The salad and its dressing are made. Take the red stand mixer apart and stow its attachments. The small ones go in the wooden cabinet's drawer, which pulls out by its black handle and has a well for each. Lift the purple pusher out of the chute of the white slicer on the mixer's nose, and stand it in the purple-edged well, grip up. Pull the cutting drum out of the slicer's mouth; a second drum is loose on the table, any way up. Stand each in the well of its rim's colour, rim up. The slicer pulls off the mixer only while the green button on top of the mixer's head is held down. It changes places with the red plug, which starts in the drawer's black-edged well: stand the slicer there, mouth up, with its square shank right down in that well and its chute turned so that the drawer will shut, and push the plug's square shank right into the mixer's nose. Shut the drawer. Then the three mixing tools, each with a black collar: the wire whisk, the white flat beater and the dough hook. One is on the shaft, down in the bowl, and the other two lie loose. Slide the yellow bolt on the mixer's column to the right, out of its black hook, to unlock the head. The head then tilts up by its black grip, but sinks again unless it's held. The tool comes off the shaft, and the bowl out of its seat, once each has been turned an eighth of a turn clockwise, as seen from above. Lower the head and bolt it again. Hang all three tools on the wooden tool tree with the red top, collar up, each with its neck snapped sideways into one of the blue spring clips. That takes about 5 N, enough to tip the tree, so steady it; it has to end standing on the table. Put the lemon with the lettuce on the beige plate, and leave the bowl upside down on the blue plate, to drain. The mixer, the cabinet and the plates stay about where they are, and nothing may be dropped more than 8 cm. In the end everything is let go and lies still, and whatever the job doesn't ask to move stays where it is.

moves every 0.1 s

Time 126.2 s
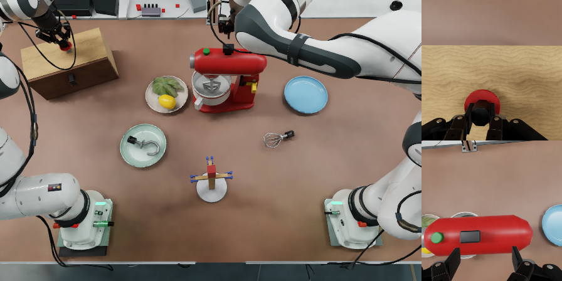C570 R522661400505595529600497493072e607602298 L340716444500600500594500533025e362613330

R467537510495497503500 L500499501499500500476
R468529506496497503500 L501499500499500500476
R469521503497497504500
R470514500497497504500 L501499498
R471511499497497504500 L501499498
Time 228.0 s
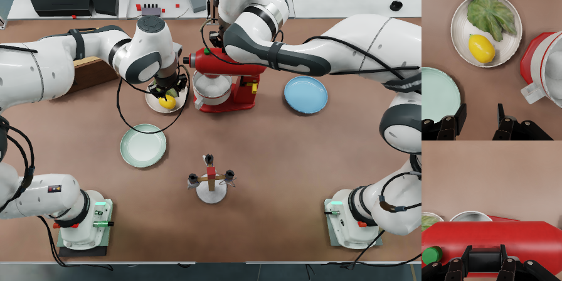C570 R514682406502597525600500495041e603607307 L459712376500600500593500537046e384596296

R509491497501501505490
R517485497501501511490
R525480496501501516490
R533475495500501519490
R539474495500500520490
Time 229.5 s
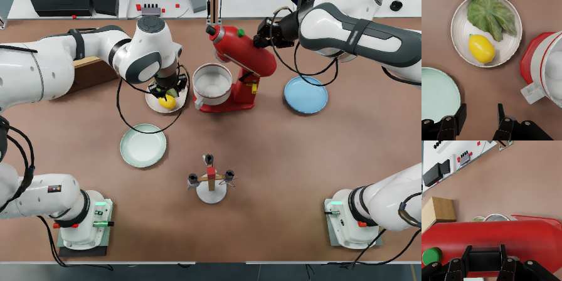C570 R538671404443577530579561494041e629594283 L459712376500600500593500537046e384596296

R543502496501498512490
R531502497501498507490
R500500500500500500490
hold
R499500501
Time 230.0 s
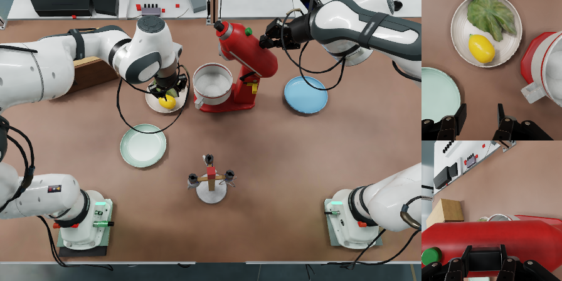C570 R543670404437571531573568494041e631594280 L459712376500600500593500537046e384596296

hold
L510505511
L519509521
L521510523
L530515531499501499500
L535519537
L535520539
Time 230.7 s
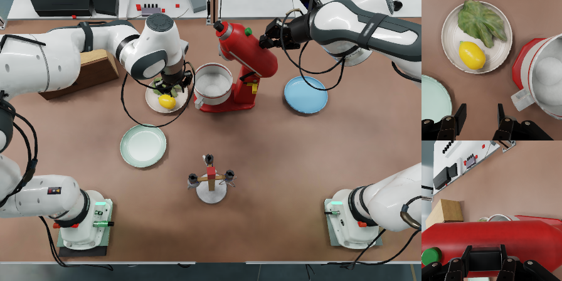C570 R543670404437571531574567494041e631594280 L465714383500600503593499536046e384599305

L537522541497500499500
L537523542497500499500
L533522538497500500500
L528520534497500501500
L522520529497499501500
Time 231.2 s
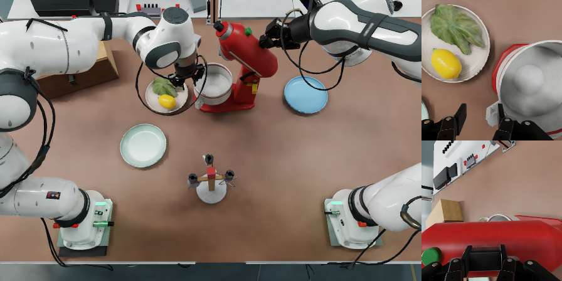C570 R543670404437571531574567494041e631594280 L476719393502600502594497535046e387608321

L517520526
L512526520
L507532515
L504536512
L504536511
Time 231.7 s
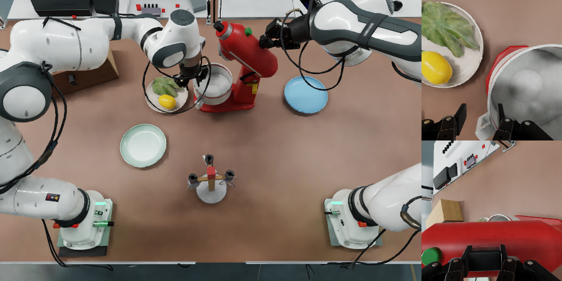C570 R543670404437571531574567494041e631594280 L478727396501600500594499535046e390613327

L505531511
L505525510
L505518510
L504513510
L504510510
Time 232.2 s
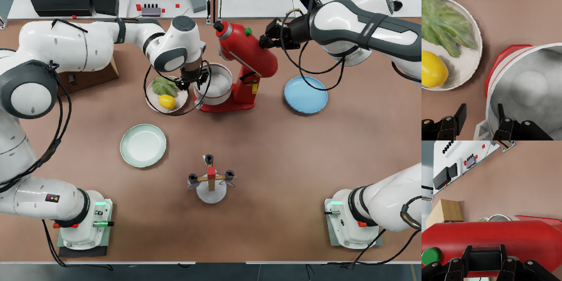C570 R543670404437571531574567494041e631594280 L478732396501600499594499535046e391615330

L504509510
L504509510
L504509510
L504508508501500501460
L504507505500500500460
L503504502499500500460
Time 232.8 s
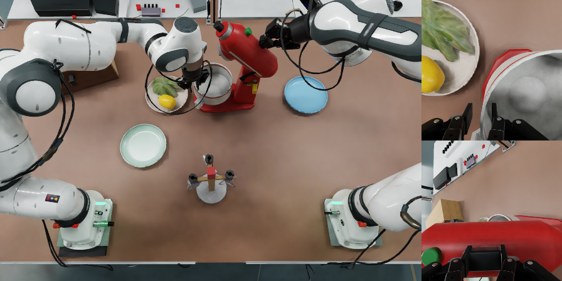C570 R543670404437571531574567494041e631594280 L479734399501600501593499536022e391618332

L501501501499500500471
L500498500500500501486
L499496499500500501495
L499496499500500500495
L499496499
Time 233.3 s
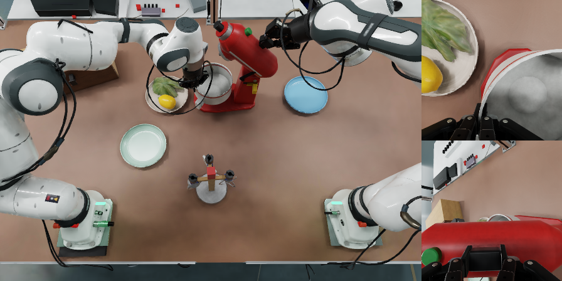C570 R543670404437571531574567494041e631594280 L480735399500600500594500535005e392619333

L499496500
L499496500
L499496500
L499497500
L497496505500507500496
L496496510500514500496
L495496515500521500496
L496496518500524500496
L496496521500526500496
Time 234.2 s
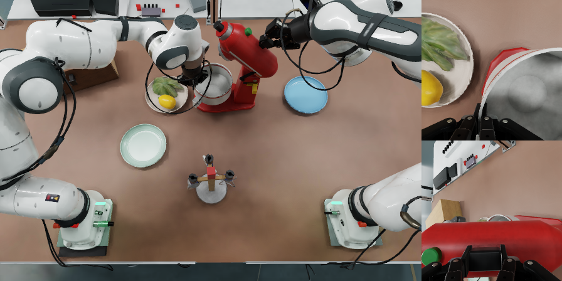C570 R543670404437571531574567494041e631594280 L479735402500600500598500519004e391620334

L497496521500526500496
L498496521500527500496
L500497521500527500496
L501497522500527500496
L502497522500527500496
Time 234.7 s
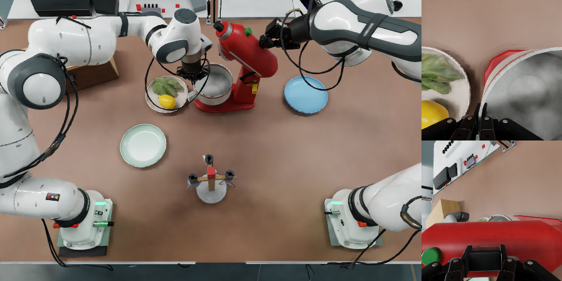C570 R543670404437571531574567494041e631594280 L478734408500600500599500487004e390624338

L503497521500527500496
L505499520500526500496
L507502517500525500496
L510505514499524499496
L510506508498517499496
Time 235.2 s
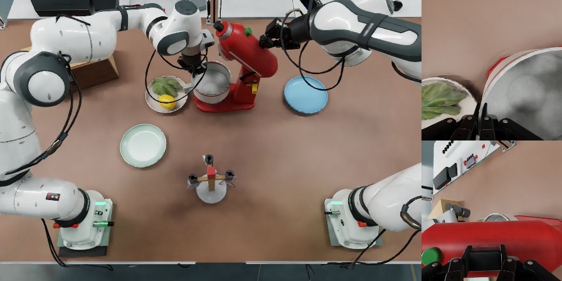C570 R543670404437571531574567494041e631594280 L478732415500600502592501460004e391627340

L509506504498511499496
L507497501499507499496
L507488499499505499496
L507480498499504499496
L506475498499504499496
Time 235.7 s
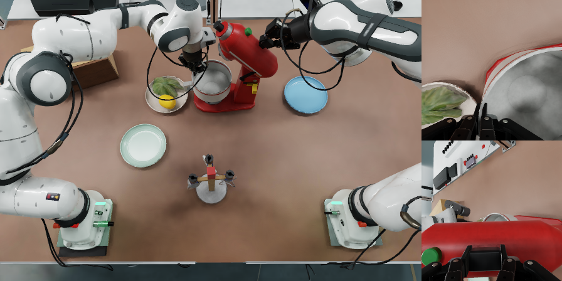C570 R543670404437571531574567494041e631594280 L480730416500600501590501456004e391628341

L504481498500504499496
L502488496499504499496
L500495494499504500496
L500498493498504500496
L500499492498503500496
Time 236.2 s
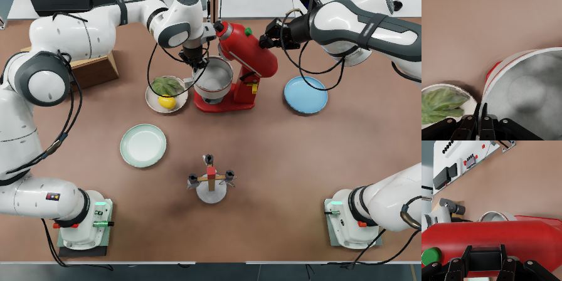C570 R543670404437571531574567494041e631594280 L480726417500600502589501455004e391628341

L501499493498503499496
L501498493498503499496
L501498493
L500499494
L499499496
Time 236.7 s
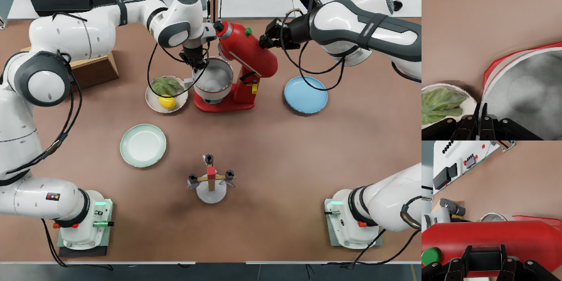C570 R543670404437571531574567494041e631594280 L481726416501600500588499453004e391628341

L499500497
L498501498
L498501498
L498501499
hold
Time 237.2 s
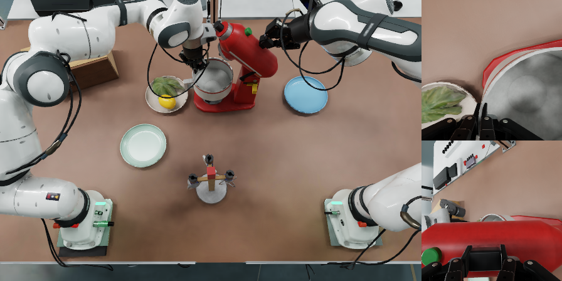C570 R543670404437571531574567494041e631594280 L480726415501600500588499452004e391627340

hold
hold
hold
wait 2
L493495490
L484490479
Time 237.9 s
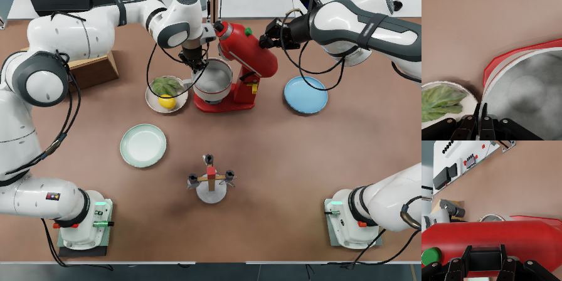C570 R543670404437571531574567494041e631594280 L480726415501600499588499453004e390626340

L477484471497498502496
L472480466493496505496
L471474465486491508496
L474471464480487511496
L476462460479482506496
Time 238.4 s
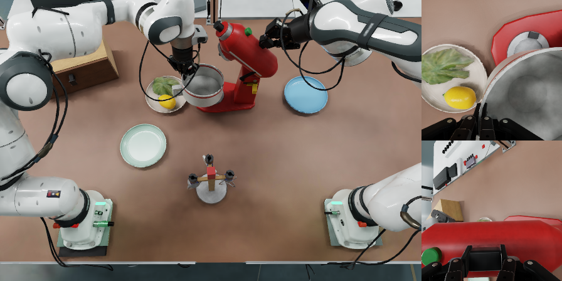C570 R543670404437571531574567494041e631594280 L468718401493598484592500461004e386618333

L479454458480478500496
L481448455485477492496
L478444453489477487496
L478449453494479485496
L479456455499481484496
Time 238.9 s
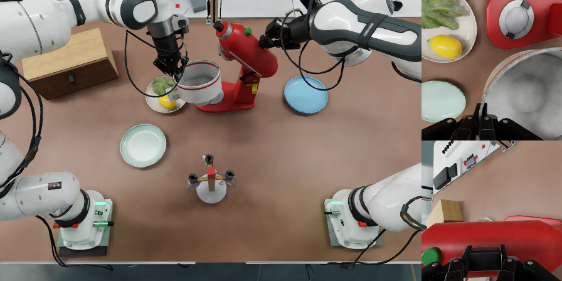C570 R543670404437571531574567494041e631594280 L464698384517591463597478490004e378607321

L484467461503485484496
L487473466505487484496
L492478473507489484496
L496478478508489484496
L501476481508490481496
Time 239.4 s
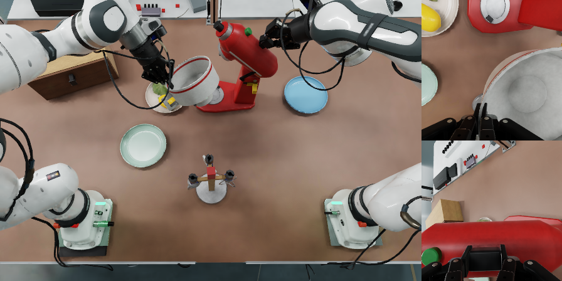C570 R543670404437571531574567494041e631594280 L463689371546583467588454507004e382595290

L505474482508490479496
L511471482508491474496
L517469478508492470496
R488500500499499493490 L523470477507493467496
R476500500499498487490 L526471476507494465496
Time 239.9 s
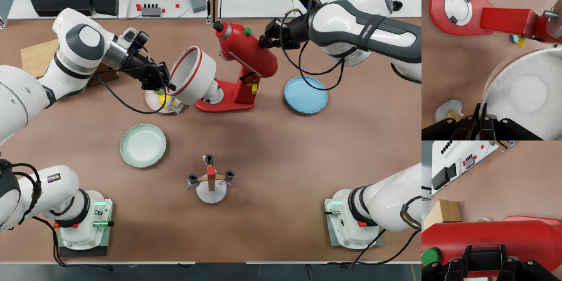C570 R542670403440573531576565493041e631594281 L467682365576562483564425514004e390596268

R467502501499498481490 L529474478506495464496
R462503503498497479490 L531475480505496463496
R461506504497497478490 L533477483504497462496
R461508504495497477490 L534478485504498462496
R461511503494497476490 L535480489503500461496
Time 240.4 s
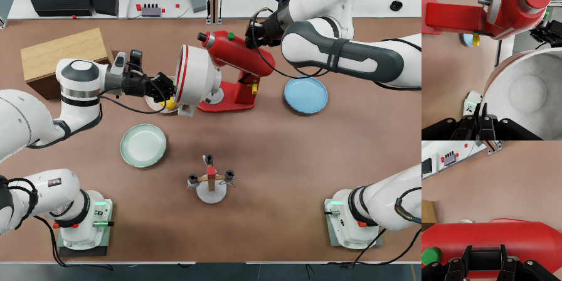C570 R531672404462587532590542493041e624595287 L476678359597524496524404510004e388596266

R461513502494497476490 L537482492502501459496
R465513501494498478490 L537484497501502458496
R468513501495498481490 L536486501501502457496
R471513501495498483490 L534488505500502457496
R474513500495498484490 L533488508500502456496
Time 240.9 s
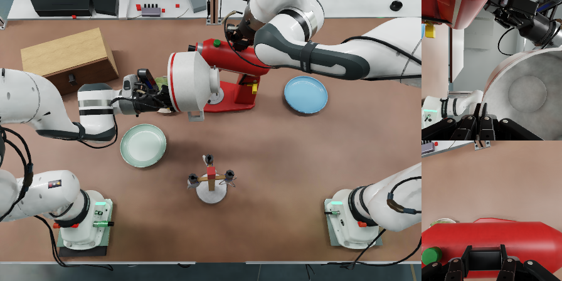C570 R522676405484594530598519492041e615599298 L484677354598481496481402504004e381596292

R475514500495498484490 L531487512499502456496
R476514500495499484490 L527487515499502455496
R477515500495499485490 L521491515499503460496
R478515500496499485490 L516496512500504464496
R483511500496499489522 L511498508500504475496
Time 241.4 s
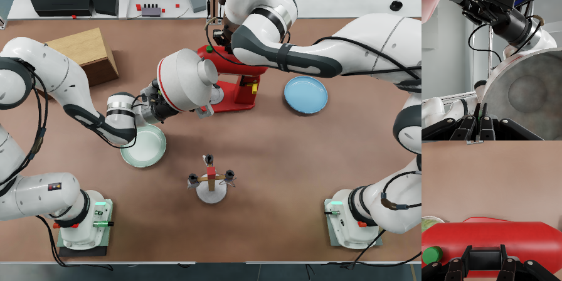C570 R516680405500596528600502493041e606605306 L490675358582442499442418502004e374614331

R487508500496500493522 L508497504500505483496e506542541
R492504499497500495522 L506494499501506490496
R495500500498500497515 L505490493503507493496
R493500502 L505489490503507494496
R492501502 L504490489503507494496
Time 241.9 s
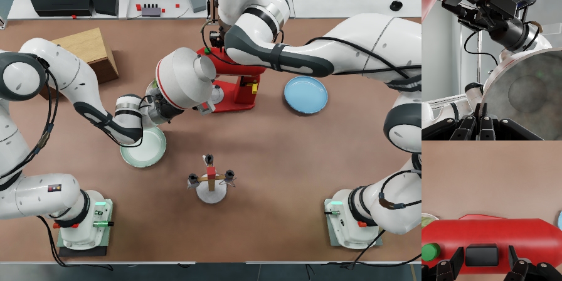C570 R515681404504596526600497493063e603607308 L492675360576435499435424503004e375622339

R492501503 L504493491502506496496
R491501505 L503498496501504497496
R493500506 L501501500499502498496
R496499506 L499502502
R499498504 L499502502
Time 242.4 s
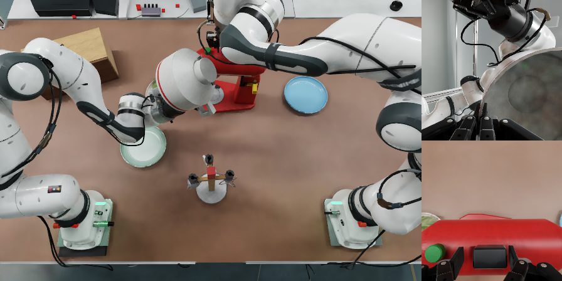C570 R513682405505597525600497493063e601609309 L493674358574433494433426504004e376623340

R501498502 L499501502
R502498500
R502499498
R502499498 L499498500
R502499498
R502499498
R502499498
R502485494
R502470490500500501500
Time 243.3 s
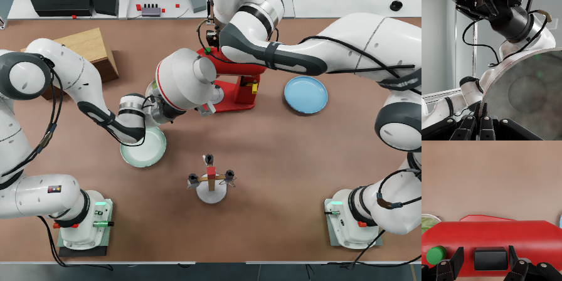C570 R513681406505597526600497493063e601609309 L493675358574433495433426505004e376624341

R504460486
R504455483
R509468477501500500500 L500499499
R513482472502501499500 L500499498
R523507463503501499500 L500499498
